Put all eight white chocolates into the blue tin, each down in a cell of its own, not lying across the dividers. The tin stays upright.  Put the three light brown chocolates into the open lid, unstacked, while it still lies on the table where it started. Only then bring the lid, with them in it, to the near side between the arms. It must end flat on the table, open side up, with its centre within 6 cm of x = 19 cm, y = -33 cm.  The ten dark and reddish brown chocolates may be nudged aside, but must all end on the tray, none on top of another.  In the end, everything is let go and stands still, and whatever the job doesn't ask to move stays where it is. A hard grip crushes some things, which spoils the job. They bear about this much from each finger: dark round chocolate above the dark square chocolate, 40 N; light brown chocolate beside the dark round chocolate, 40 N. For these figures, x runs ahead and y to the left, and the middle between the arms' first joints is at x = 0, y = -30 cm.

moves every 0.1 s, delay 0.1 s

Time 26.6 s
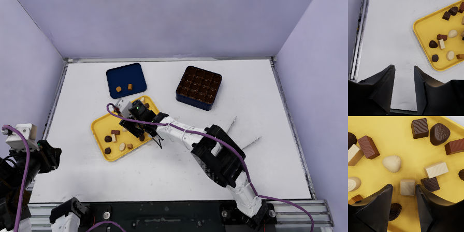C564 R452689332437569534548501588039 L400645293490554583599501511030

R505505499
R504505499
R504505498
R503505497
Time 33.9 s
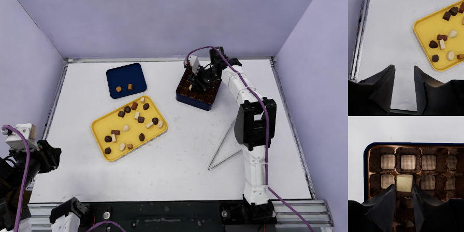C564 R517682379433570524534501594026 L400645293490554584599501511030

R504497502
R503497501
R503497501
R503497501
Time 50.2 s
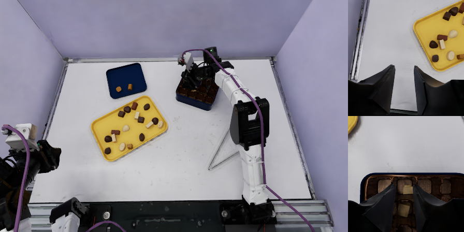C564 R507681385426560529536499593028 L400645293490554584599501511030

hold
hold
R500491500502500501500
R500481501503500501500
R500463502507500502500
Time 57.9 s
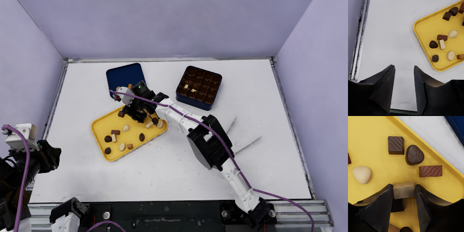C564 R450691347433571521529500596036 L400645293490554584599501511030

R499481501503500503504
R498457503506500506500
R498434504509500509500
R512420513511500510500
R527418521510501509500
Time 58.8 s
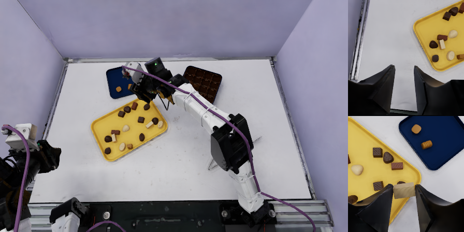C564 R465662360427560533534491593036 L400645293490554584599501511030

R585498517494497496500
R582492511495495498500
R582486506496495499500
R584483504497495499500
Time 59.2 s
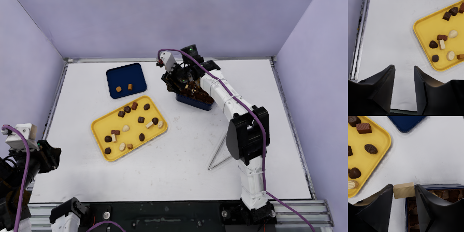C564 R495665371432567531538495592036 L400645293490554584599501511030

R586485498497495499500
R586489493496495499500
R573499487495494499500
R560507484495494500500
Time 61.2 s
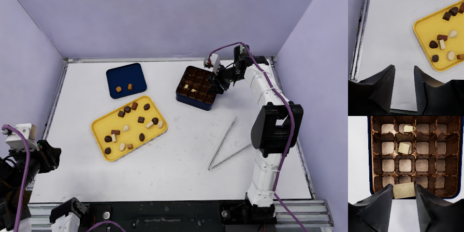C564 R537673373434570526535499594036 L400645293490554584599501511030

hold
R500507500
R499513501
R499519500
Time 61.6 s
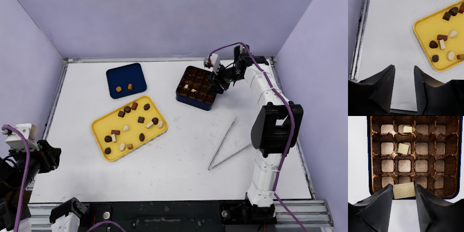C564 R537673373434570526535498594036 L400645293490554584599501511030

R499521500
R499520501
R500519502
R500514502
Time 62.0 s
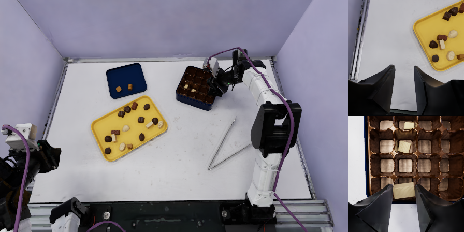C564 R536678373434570526535499594036 L400645293490554584599501511030

R500510502
R500507501
R500505500
R500505500
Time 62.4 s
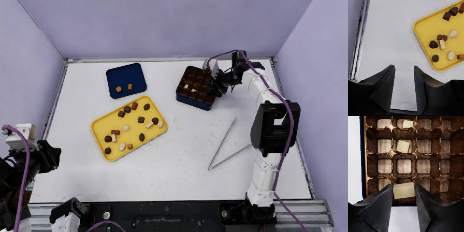C564 R536679374434570527535498594036 L400645293490554584599501511030

R500506499
R500505499
R501504499
R501503499
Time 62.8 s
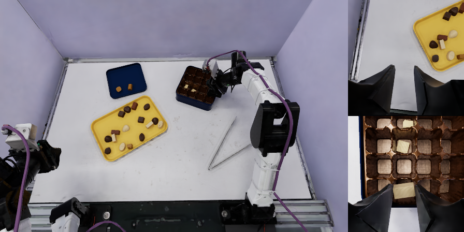C564 R536680374434570526535498594036 L400645293490554584599501511030

hold
hold
hold
hold
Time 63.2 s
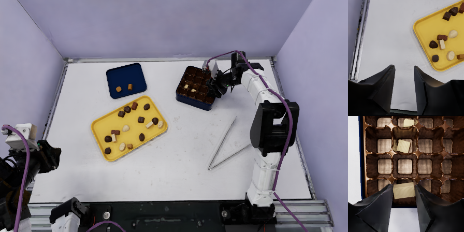C564 R536681373434570526535499594036 L400645293490554584599501511030

hold
R501499500500500499514
R501499500500500499508
R501500500500500499506
hold
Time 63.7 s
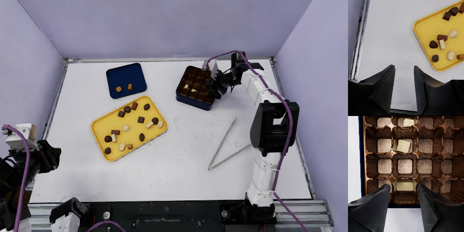C564 R536681373434570526535499594046 L400645293490554584599501511030

hold
hold
hold
R501491501502500500500
R500482502504500500500
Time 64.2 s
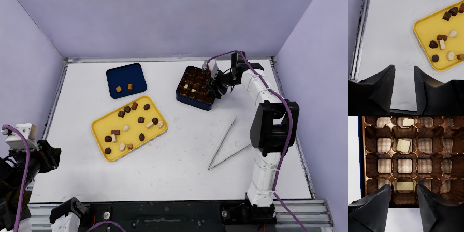C564 R536681373434570526535499594044 L400645293490554584599501511030

R500464502508500500500
R500445503512500501500
R491437501514500500509
R481432499514500500509
R455445492511500499507
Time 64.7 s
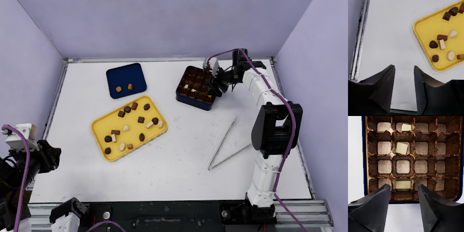C564 R536674374434569530535494593049 L400645293490554584599501511030

R433462485506500499500
R419481478502501498500
R416490475499503497500
R422491473499505497500
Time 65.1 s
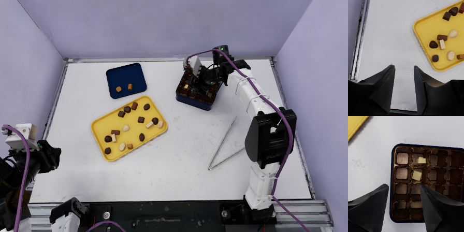C564 R514667367434570528530490595053 L400645293490554584599501511030

R427488473500507497500
R430489469500507498500
R430491465500507498500
R431492460499507498500
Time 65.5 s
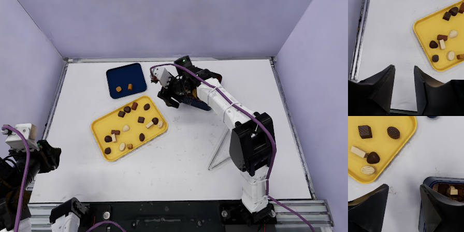C564 R488669353438575523528494596053 L400645293490554584599501511030

R432494458499507498500
R435495455499507499500
R436497454499508499500
R439501450498508499500
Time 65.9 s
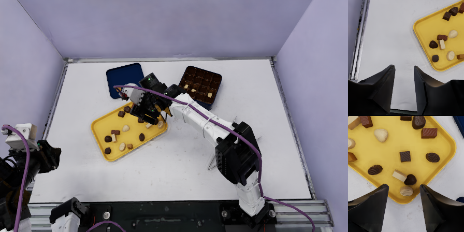C564 R466670334442579520527496596053 L400645293490554584599501511030

R440502447498507499500
R449505450497507499500
R457508455498507499500
R471513474499507500500
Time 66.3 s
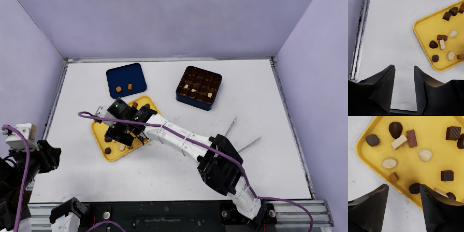C564 R447674313444581516527499596053 L400645293490554584599501511030

R481517490500507500500
R488515505501507502500
R490513511502506503500
R492505514503505504500
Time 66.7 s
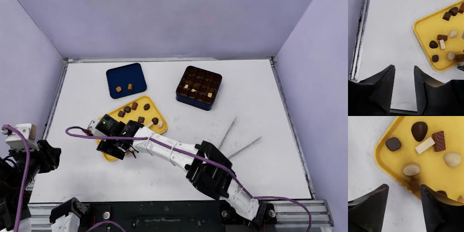C564 R442681305448584514529502596053 L400645293490554584599501511030

R495501513503504504500
R497500512503503503500
R498500511503503502500
R498499510503503502500
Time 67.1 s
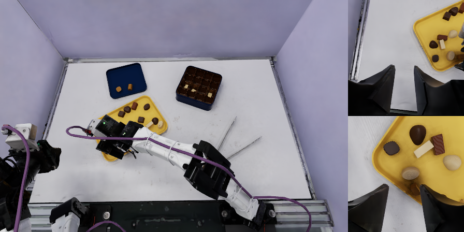C564 R441682306447583516530501595053 L400645293490554584599501511030

R498499510503503502500
R498499509502503502500
R499500506
R500500503
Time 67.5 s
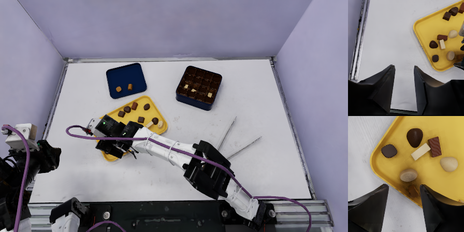C564 R440682307446582518532500595053 L400645293490554584599501511030

R501501502
R502501501
hold
hold
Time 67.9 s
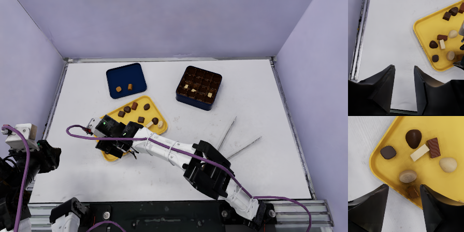C564 R440682307445582519532500595053 L400645293490554584599501511030

hold
R500507504
R499514506
R498522506
R497527504
R496525502
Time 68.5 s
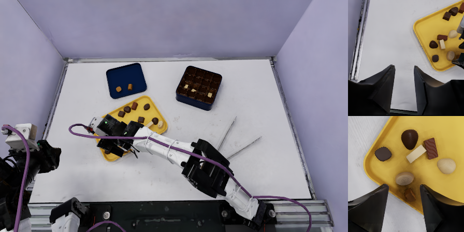C564 R440685309446582520534500594053 L400645293490554584599501511030

R494519501
R494510501
R495503501
R496500500
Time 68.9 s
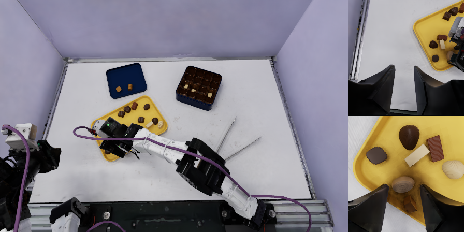C564 R440692310447582519534500594053 L400645293490554584599501511030

R497500500
R498500499
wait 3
R499501499501498500494
R499500499501499500494
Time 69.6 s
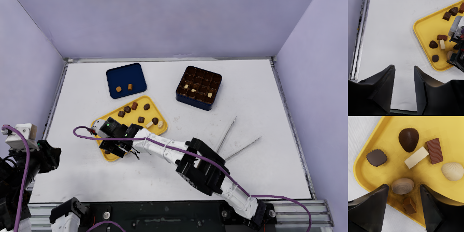C564 R439692310446582520534500594052 L400645293490554584599501511030

R500500499501499500488
R500501499500499499488
R500501499500499499488
R500500499500499499488
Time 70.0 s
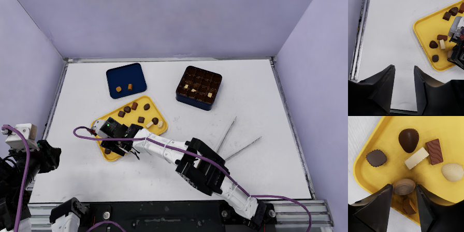C564 R439692310446582520533499594038 L400645293490554584599501511030

R500500499500500500488
R500500499500500500494
R500500499500500500494
R499491500501500501494
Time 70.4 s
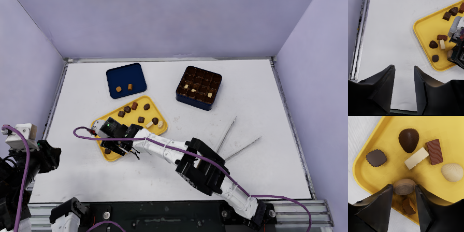C564 R439692310446582520533499594037 L400645293490554584599501511030

R498483501501500503504
R497465502503500506500
R495446503505500509500
R499436510506502510500
R503427518507505512500
R520428539506511510500
R536436559505518508500
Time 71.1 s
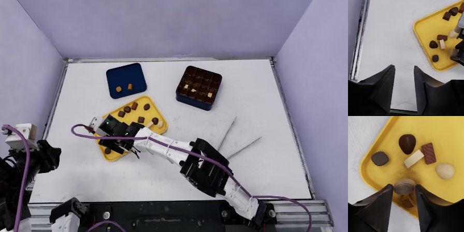C564 R439684312442579522534498594037 L400645293490554584599501511030

R553448572503524505500
R561455575502527503500
R565456569501528503500
R566454564501527503500
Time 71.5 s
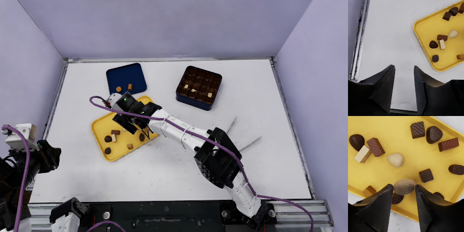C564 R454678333449579534553498585037 L400645293490554584599501511030

R569452559502527503500
R572451558502528503500
R577452553502529503500
R580453549502529503500
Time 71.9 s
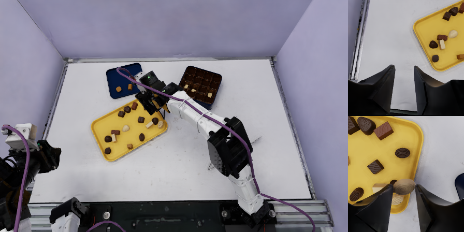C564 R476675352461581544573498569037 L400645293490554584599501511030

R583455543502529503500
R585456538502529502500
R586457533502529502500
R586458529503528502500
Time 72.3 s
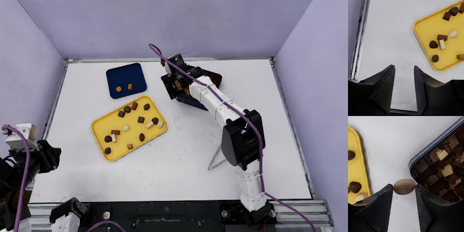C564 R502673367476583550589498546037 L400645293490554584599501511030

R575466522503525503500
R565473517503522502500
R540484512504516502500
R521494508505510502500
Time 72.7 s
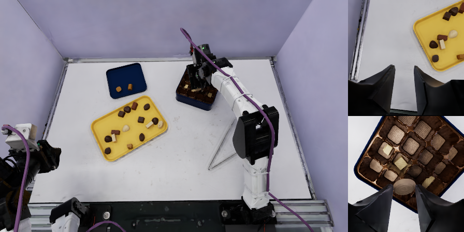C564 R525672376488584553597499524037 L400645293490554584599501511030

R507500505505506502500
R501503504505504502500
R500493507506503502500
R500486509507503502500
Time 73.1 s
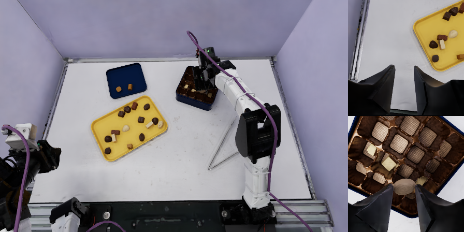C564 R529677376491585552598499519037 L400645293490554584599501511030

R500484507506503502500
R500484505505503502500
R500485504505503502500
R500485503505503502500
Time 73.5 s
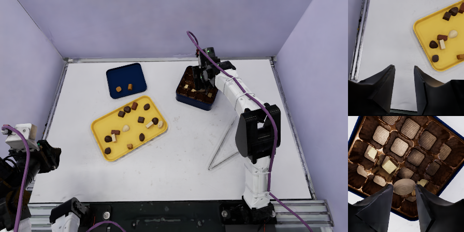C564 R529677377491584553598499519037 L400645293490554584599501511030

R500486503504503502500
R501486502504502501500
R501484502504501501500
R500486502503501500500
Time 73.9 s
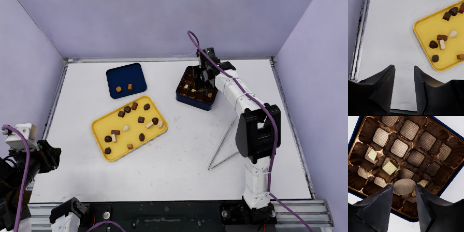C564 R529676377491583555599500517037 L400645293490554584599501511030

R500492501
hold
R501504500
R500504500
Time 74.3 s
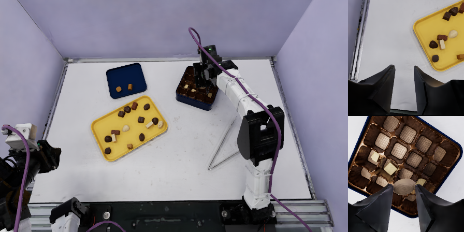C564 R529672378491581558599499516037 L400645293490554584599501511030

R500504500
R500504500
R500504500
R500504500
R500504500
R500505499
R500506499
R500507499
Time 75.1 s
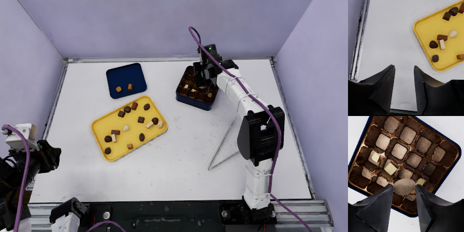C564 R529671378491581558599499516037 L400645293490554584599501511030

R500512500
R500517501
R500520501
R500523501
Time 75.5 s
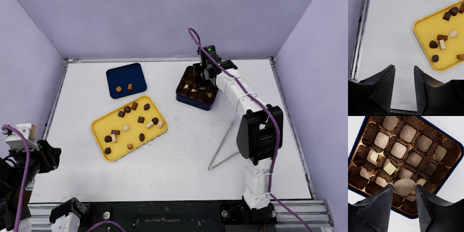C564 R529674378491582557599499516037 L400645293490554584599501511030

R500524500
R500524500
R500518501
R500513501
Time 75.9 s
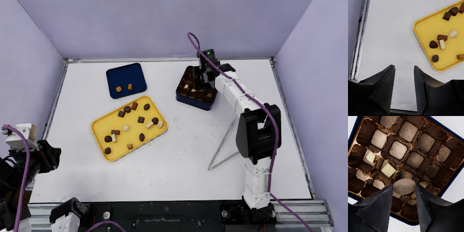C564 R529678378492582556599499516037 L400645293490554584599501511030

R500508501
R500508500
R500507498
R500504499
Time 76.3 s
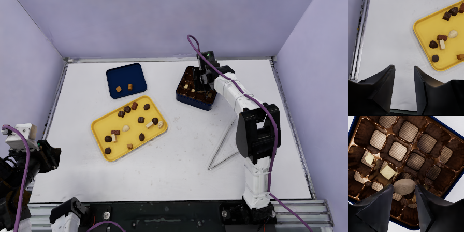C564 R529680378491582557599499516037 L400645293490554584599501511030

hold
hold
hold
hold
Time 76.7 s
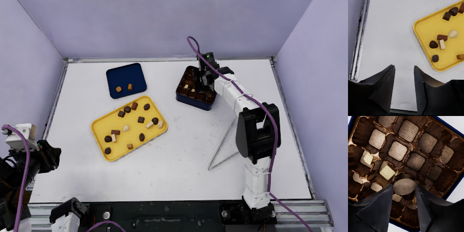C564 R529681378491582557599499516037 L400645293490554584599501511030

hold
R500499499500500500514
R500499499500500500508
R500499499500500500506
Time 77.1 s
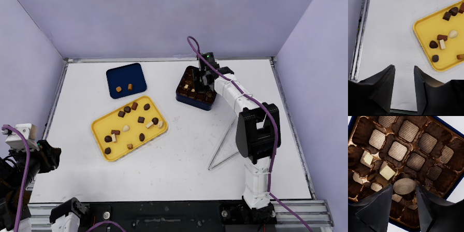C564 R529681378491582557599499516043 L400645293490554584599501511030

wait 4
R499490501502500501500
R499481501504500501500
R499463502507500502500
R499445502511500504500
R491436502513499504494
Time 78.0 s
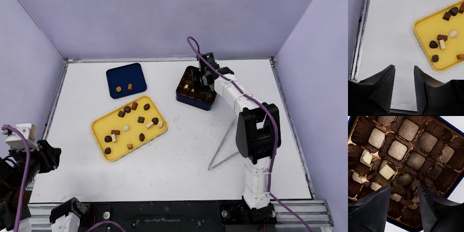C564 R529681378491582557599499516045 L400645293490554584599501511030

R482434499514498504494
R458450493511497504489
R433467487508494503493
R413481480506493502495
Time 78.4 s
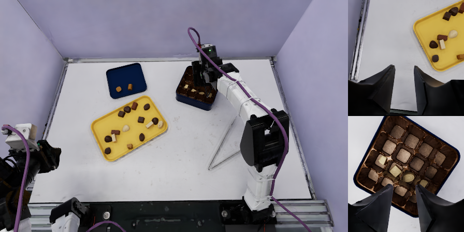C564 R524667377488575565598500518035 L400645293490554584599501511030

R406486477506493503500
R411490475505495502500
R417499473503497502500
R422505469502498501500
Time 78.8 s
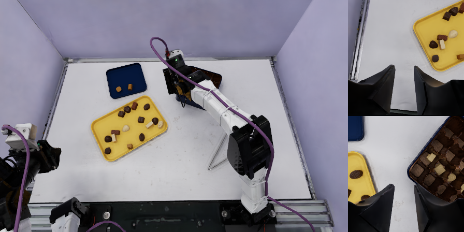C564 R495664367478572566595500531033 L400645293490554584599501511030

R424508464501499501500
R426506458501498501500
R427504455501498501500
R430504450501498500500
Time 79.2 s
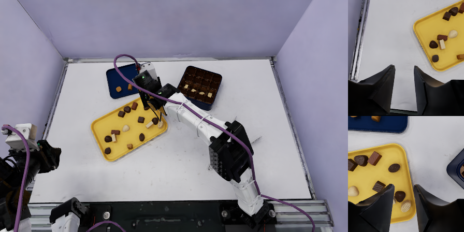C564 R470667353473571565592500538033 L400645293490554584599501511030

R433505446501498500500
R438508442501499499500
R441510439500499499500
R450512444500500499500
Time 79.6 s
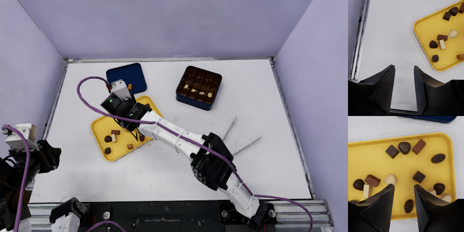C564 R447669335467571563589501545033 L400645293490554584599501511030

R458514450500500499500
R475518466
R485520482501503499500
R495520496501504499500
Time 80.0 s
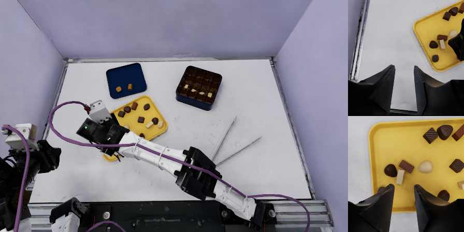C564 R433674318464571561586500550033 L400645293490554584599501511030

R497519503502504500500
R499515505502504500500
R500514505501504500500
R500510504501503500500
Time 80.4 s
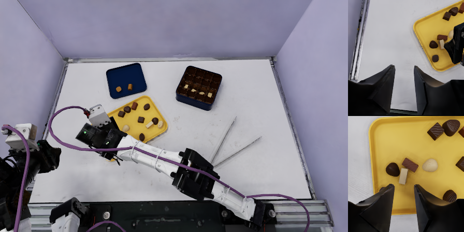C564 R432677317465571561587500549033 L400645293490554584599501511030

R500508504501503500500
R501508503501503499500
R501507503501503499500
R501507503
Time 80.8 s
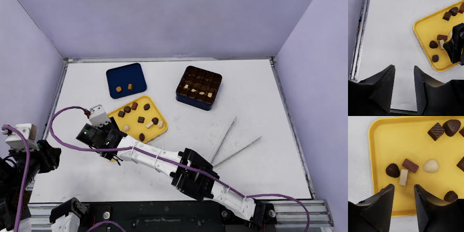C564 R432678317466570562587500549033 L400645293490554584599501511030

R501504502
hold
R499496501
R499496500
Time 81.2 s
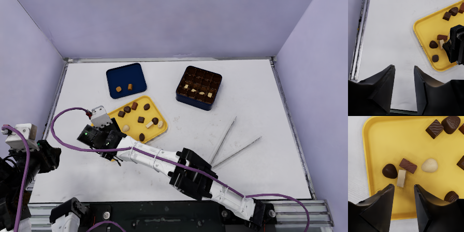C564 R433681318468571563588499547033 L400645293490554584599501511030

R499496500
R499496500
R499496500
R499496500
R499496500
R499496500
R498500499500501501500
R498504498
R497508499499502501500
R497512499
